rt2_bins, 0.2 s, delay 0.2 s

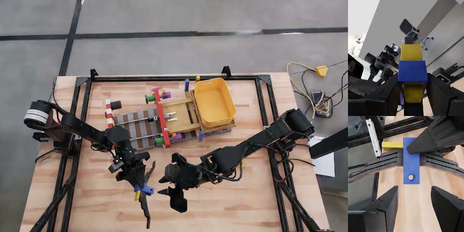R -195 42 201, -15 80 -58, 96 -3 -29, 32. L -192 118 184, -91 -41 0, -23 51 -83, 25. Camera -315 -10 1017, 43 1 -90, -1 -100 -1

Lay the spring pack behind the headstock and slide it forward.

0 128 129 128 128 128 128 150 128 128 128 128 128 128 255
